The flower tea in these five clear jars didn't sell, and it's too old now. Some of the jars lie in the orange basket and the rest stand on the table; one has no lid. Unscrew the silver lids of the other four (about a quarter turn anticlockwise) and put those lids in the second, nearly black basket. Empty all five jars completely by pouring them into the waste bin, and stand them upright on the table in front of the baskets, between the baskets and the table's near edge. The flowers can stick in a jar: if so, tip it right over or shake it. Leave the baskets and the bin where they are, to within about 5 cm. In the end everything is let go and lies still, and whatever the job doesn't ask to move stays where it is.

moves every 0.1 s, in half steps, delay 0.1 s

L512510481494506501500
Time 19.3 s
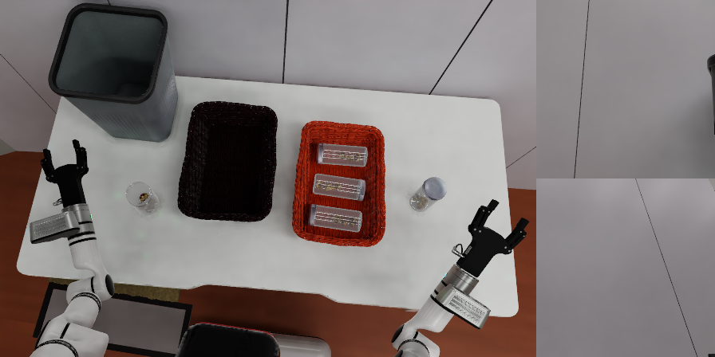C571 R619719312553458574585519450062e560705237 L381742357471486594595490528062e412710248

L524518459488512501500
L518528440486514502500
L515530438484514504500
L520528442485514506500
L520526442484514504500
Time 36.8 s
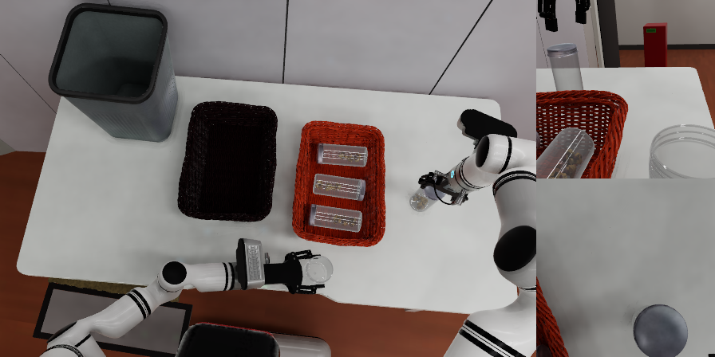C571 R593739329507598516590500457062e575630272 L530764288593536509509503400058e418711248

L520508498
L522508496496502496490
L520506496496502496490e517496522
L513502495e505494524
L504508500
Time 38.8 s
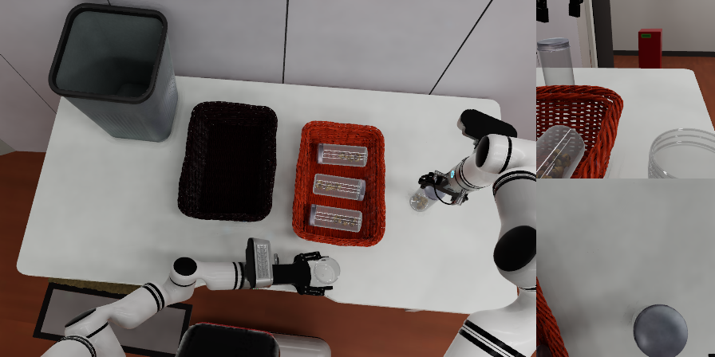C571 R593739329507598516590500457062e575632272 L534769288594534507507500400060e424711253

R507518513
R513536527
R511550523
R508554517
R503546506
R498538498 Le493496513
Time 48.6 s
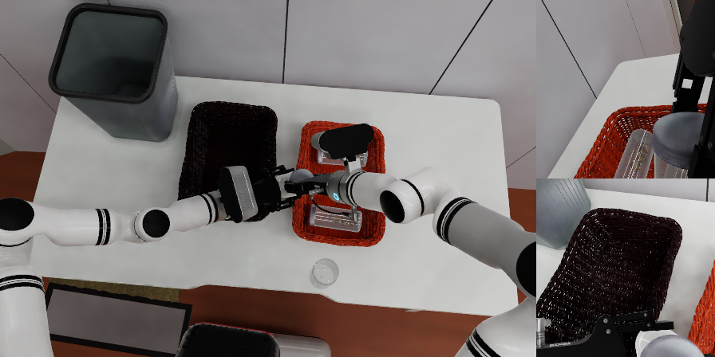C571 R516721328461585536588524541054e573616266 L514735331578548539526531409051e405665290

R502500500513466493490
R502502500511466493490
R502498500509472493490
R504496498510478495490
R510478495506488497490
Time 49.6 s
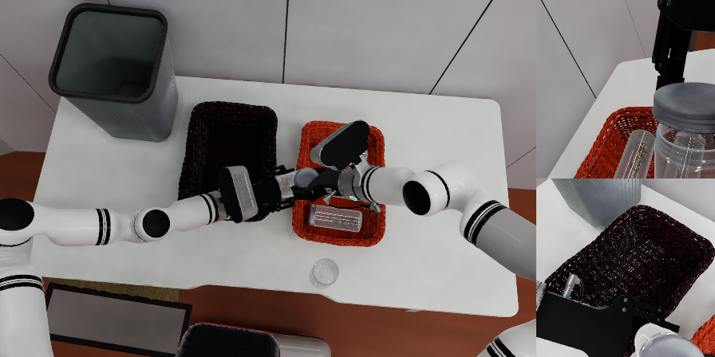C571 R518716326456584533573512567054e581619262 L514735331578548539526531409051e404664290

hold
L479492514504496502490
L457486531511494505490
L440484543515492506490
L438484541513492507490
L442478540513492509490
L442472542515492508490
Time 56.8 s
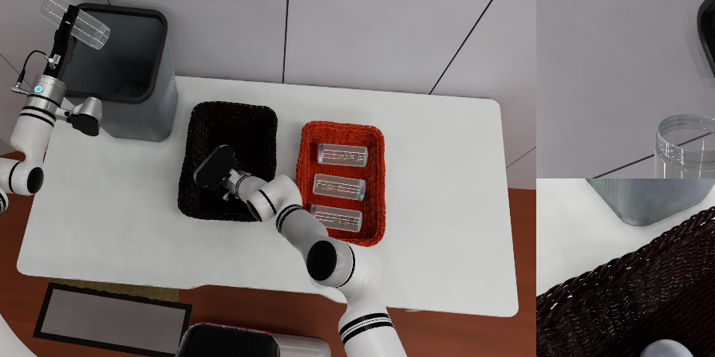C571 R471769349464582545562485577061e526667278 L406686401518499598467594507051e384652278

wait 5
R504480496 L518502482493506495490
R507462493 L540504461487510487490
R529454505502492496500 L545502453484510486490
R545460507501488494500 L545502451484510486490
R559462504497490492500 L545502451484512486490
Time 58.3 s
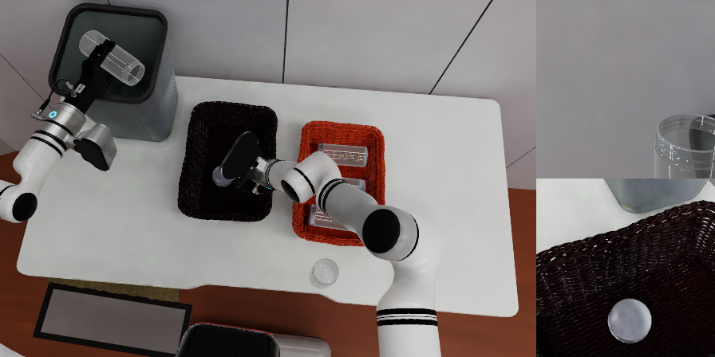C571 R489752346466587535548484586061e545648284 L429689379537518591490598485051e378638270

R574476496495494492500 L549508452484512486490
R572480494497494494500 L547514451482512486490
R574488494497492492500 L547516451482512486490
R576494492495492492500 L547518451482510486490
R574500494497494494500 L547522451482510486490
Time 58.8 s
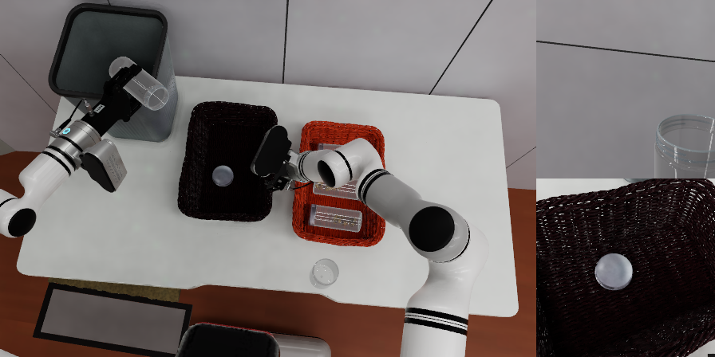C571 R507748344469590529538483591061e557644282 L442692366550525583501595470051e377635267

R576504494497494492500 L547522453484512486490
R573508490497494492500 L545528453484512486490
R574510492499494492500 L545532453482510486490
R573516490499492492500 L547534451480510486490
R571518490499494492500 L549534452480510484490
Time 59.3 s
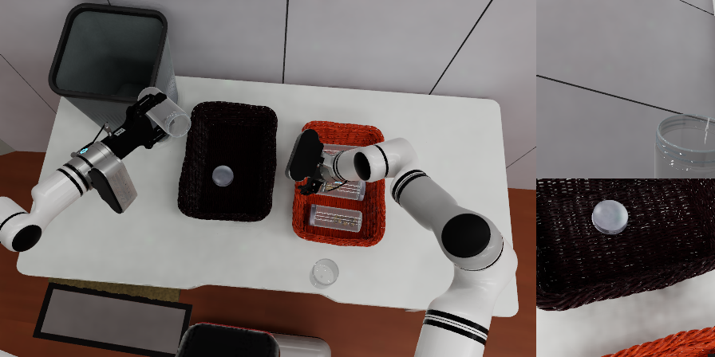C571 R525750342473593526528482594061e566645279 L454698354561530573511589455051e376637266

R571520490499494492500 L547536453482510484490
R571522490499492492500 L547538453482510486490
R571522490499494492500 L547538453482508486490
R571522488499496492500 L547538453482508486490e496540504
R571516486499494492500 L547540451480508484490e498542504
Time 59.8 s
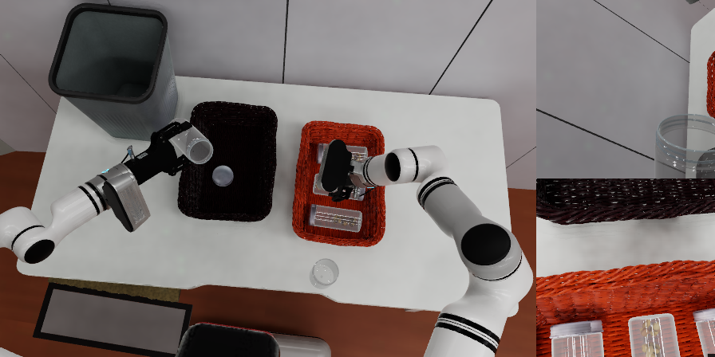C571 R542755339478595524519480596061e572648276 L466707343570532564518579441051e376643268

R573510484499494492500 L545544451480506486490
R557506490499496494500 L545542453483506488490
R542506493 L547540453480506486490
R520504496 L545540453480506486490
R510502495 L545540453482504486490
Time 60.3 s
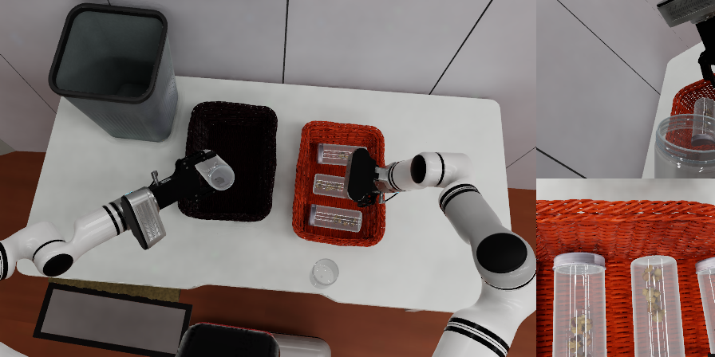C571 R554757337481596523514479597061e576649274 L475716332577533555523566429051e377652270

L543540453482504486490
L545540453480504486490
R504500502 L543540455483504488490
R504500502 L545540455483502488490
L543542455483502488490
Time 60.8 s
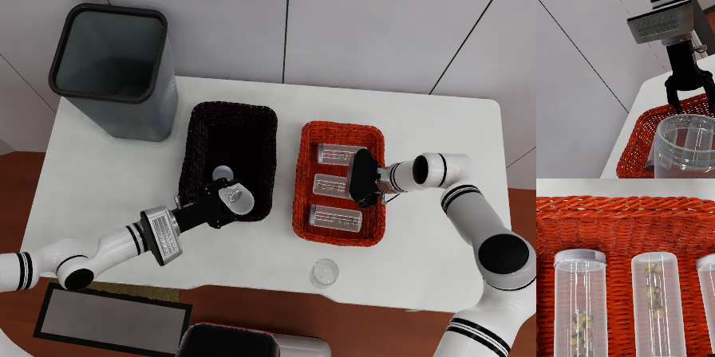C571 R554757337482596523515479597061e577649273 L487727320582532547527550418051e380664271

L545544455481502488490
L544544457481504490490
L544544457481504488490
L544546459485502488490
L546546459483502488490
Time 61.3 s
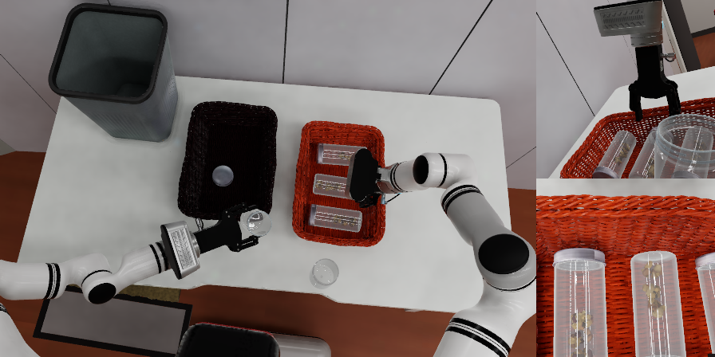C571 R554757337482596523515479597061e577649273 L497739309586531540530533411051e387676272

L544550461481502488490
L543550465485504490490
L543550467485504490490
L543550469485504490490
L530528481491502493490
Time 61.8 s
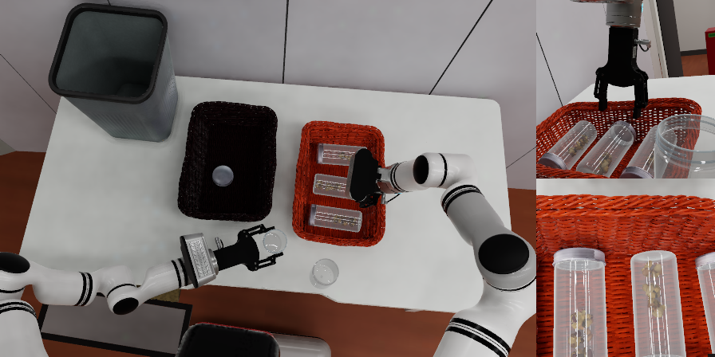C571 R554757337482596523515480597061e577649273 L506753301589529534531514406051e396687273

L528524483491502493490
L529530485487502491490
L530532481489504493490
L521512488496502496490
L517512488498502496490
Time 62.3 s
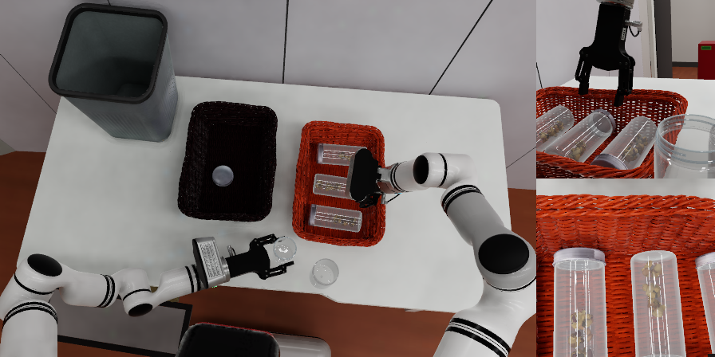C571 R554757337482596523515480597061e577649273 L511759298591528531530505405051e405693273

L517516490493502495490
L517516488494502497490
L517510490
L511508491498502498490
L507508493
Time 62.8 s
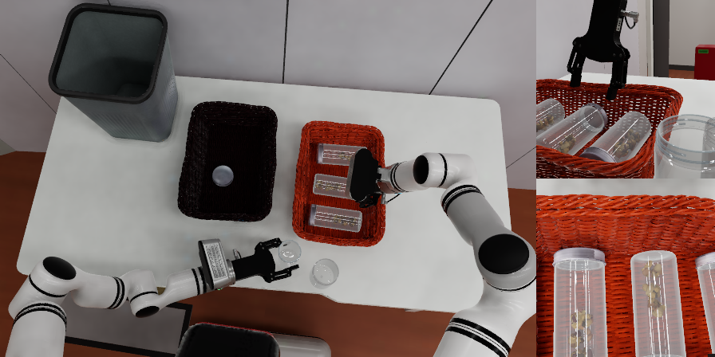C571 R554757337482596523515480597061e577649273 L514763297592527529530500405051e409696273

L506512497
L506514495
L505506493
L506502495500502498514
L504502496500500498512
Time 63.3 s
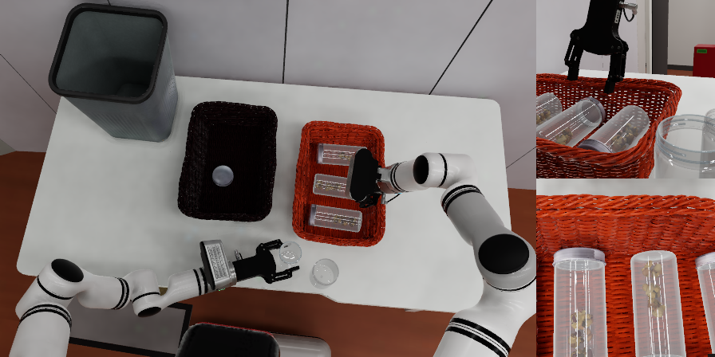C571 R554757337482596523515480597061e577649273 L514765297592527529530500405052e411697272

L504500496500500500510
L504500496
hold
hold
hold
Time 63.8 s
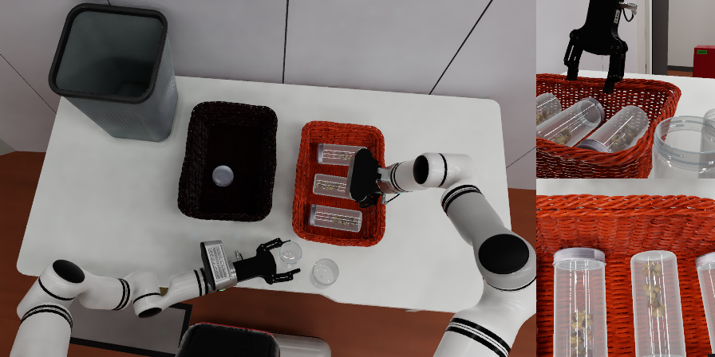C571 R554757337482596523515480597061e576650274 L514766297592527529530500405060e411697272

hold
R497524506
R493548513500500498500
R485560512
R483560512
R485548508
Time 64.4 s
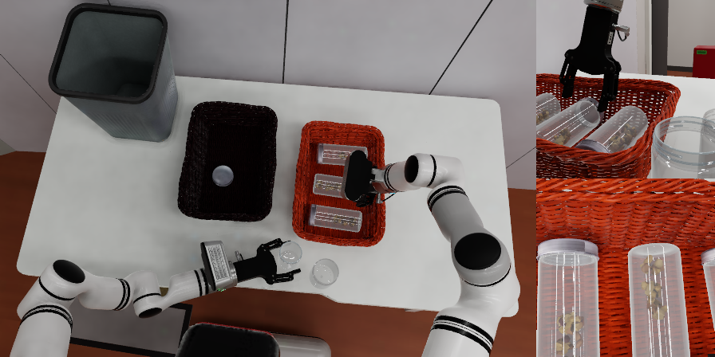C571 R554767340483596524514479597061e571658275 L514766297592527529530500405060e411697272

R484536502
R490520501
R494510499
R498502500500500500472
R498500500502500500472
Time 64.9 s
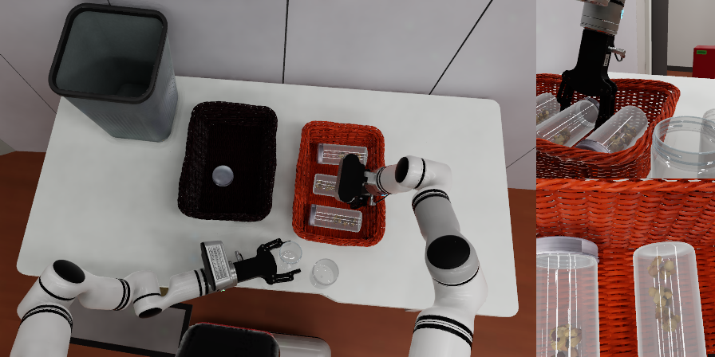C571 R552772341483596523514480597051e566665276 L514766297592527529530500405060e411697272

R498500500502500500483
R502498502500500500484
R502498502500500500484
R496500500500500500484
R498478500 L481492494
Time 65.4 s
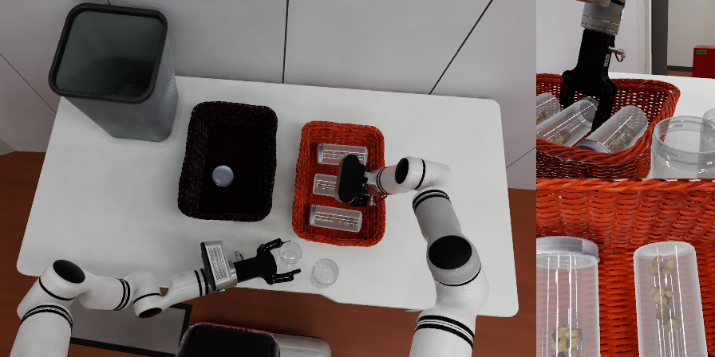C571 R552772340482596523515479597051e567663276 L514766297592527529530500405060e409697272

R500458502 L462484488
R502440504502510502490 L443482494504500502500
R500436496503522506490 L437478499508500503500
R495432490503524508490 L441478514521500512500
R493430489503526506490 L447478530532498519500
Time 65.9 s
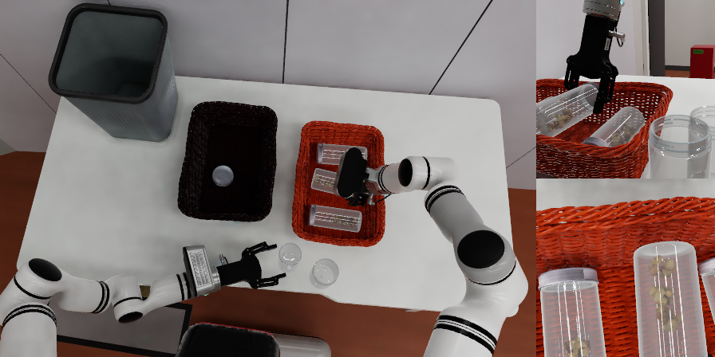C571 R550760337481595525529481594051e572649275 L504761294591528530528509404060e400692271

R479434488500526504490 L446478538532498519500
R465440490500526502490 L441478533530498519500
R449452491500524500490 L438476537534498518500
R439460493498520498490 L438476537532498519500
R433468493498518496490 L440478539532498521500
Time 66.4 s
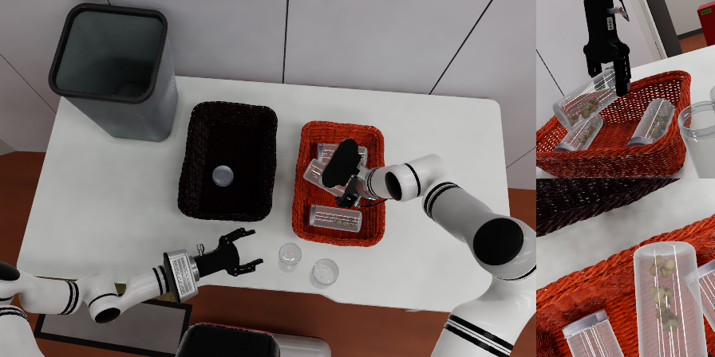C571 R541747333487596526553485583051e567631276 L490754303586532539524543413060e389684269

R428476490498518496490 L442476540532498519500
R424480488496518496490 L446476540532500519500
R424482490496518496490 L448474542534500520500e467478473
R426484488496518496490 L456472541534500520500e469482471
R428486486496518496490 L460478537532500521500
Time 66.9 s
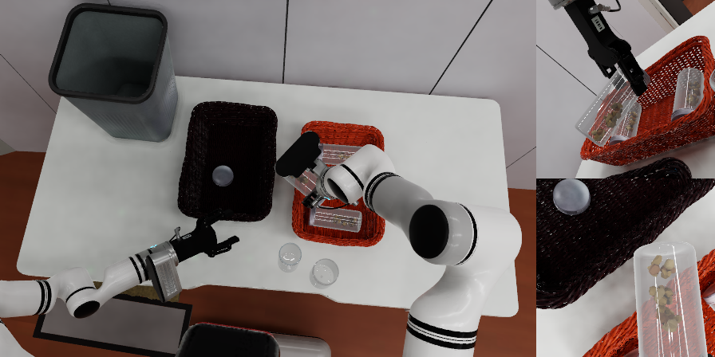C571 R523743329495597524569486571051e546623279 L479747313581533549513571431060e381678264

R428488488495518494490 L470474537532502519500
R430488487495518494490 L478470539532502519500
R430488485494518497490 L488468536534502520500
R432490485494518497490 L493472531530502519500
R457496491498510496490 L494486517515500510500
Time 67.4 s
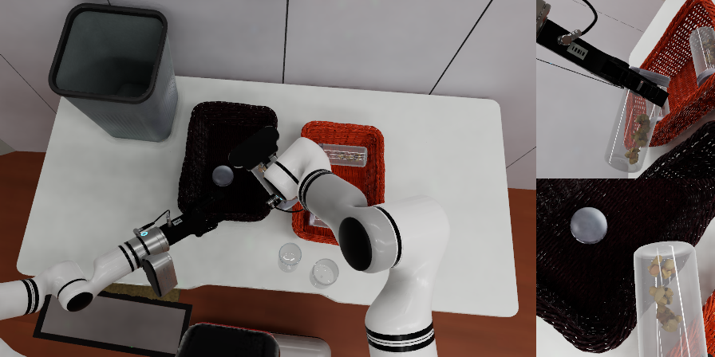C571 R506739326502598519581487557051e529623278 L475740322577530557496590457060e377676261

R463496490498508496490 L496486517515500508500
R465494492496512496490 L498482518519502510500
R459494492496510498490 L502482516517500508500
R471498491498508498490 L501488512513500509500
R473498493498506500490 L501490508509500505500
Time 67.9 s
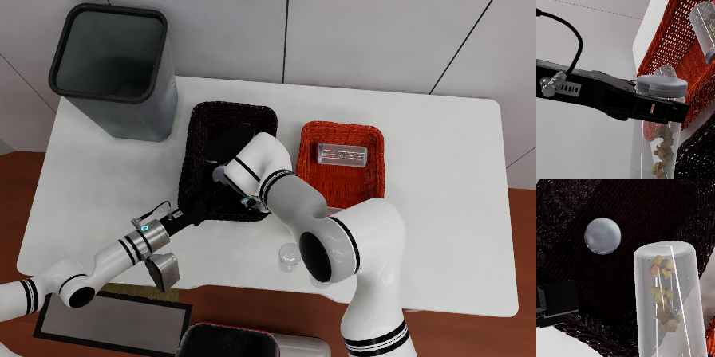C571 R497738324506598517586486550051e519626277 L475736326575528560488595470060e377677259

R477496496 L501490508509502505500
R481496496500504500490 L503492506506502503500
R483498496498506498490 L503490508506500503500
R483498496 L503488508509500505500e499508490
R483498496498504500490 L501492506506500503500
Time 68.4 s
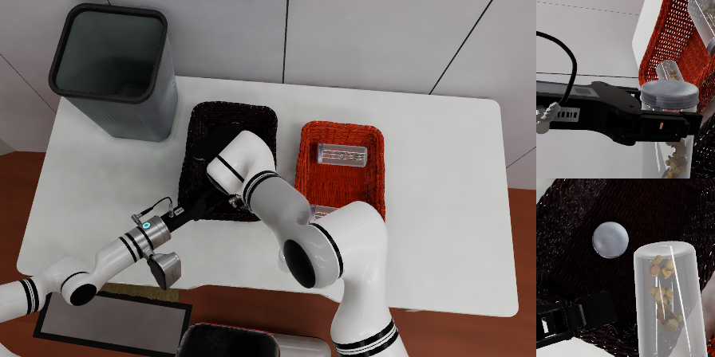C571 R493738324507599515587486546051e516628276 L475734328574527561484596477060e377678258

R485498496 L500496504506500503500
R490498499 L500496504
R496500496
hold
hold
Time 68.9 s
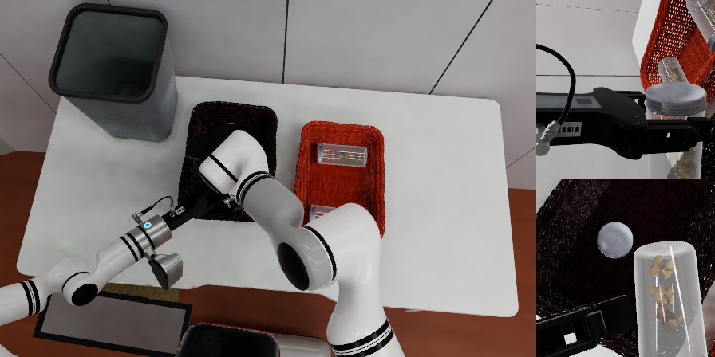C571 R492738323508599514588486545051e514629275 L475734328574527562482596479060e377679257

R496498502
R496498502
hold
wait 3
L519506510498502498500
L538514520496502496500
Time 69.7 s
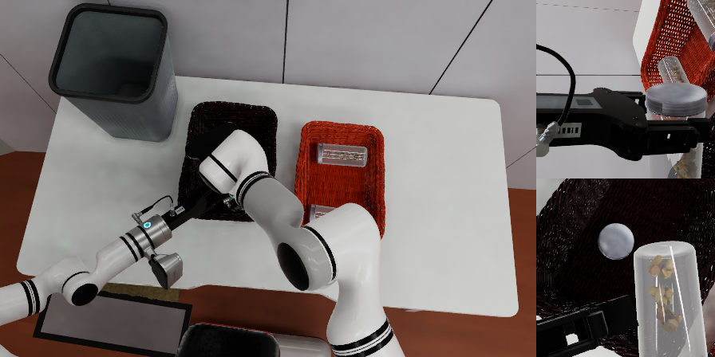C571 R491738323507599515588487545051e514629275 L476734329574527562483596479060e378680257

L551514523
L555512522
L544510515
L535508510
L519504506
